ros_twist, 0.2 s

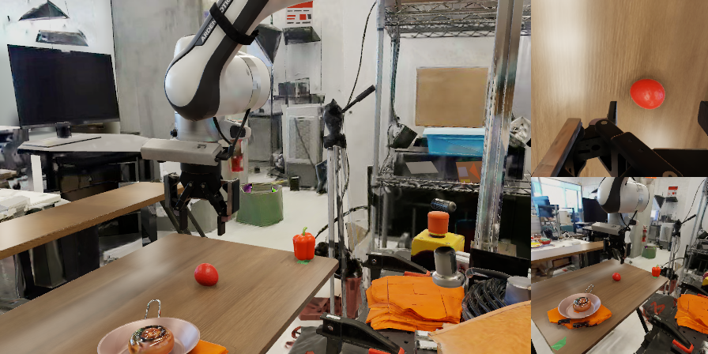R 652 -22 117, 2 -1 -100, 99 11 2, 76. Camera 160 694 398, 44 -87 -20, -89 -45 0

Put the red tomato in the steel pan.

twist: {linear: {x: 0.012, y: -0.037, z: -0.044}, angular: {x: -0.01, y: -0.03, z: 0.00}}
gripper: {position: 0.075}
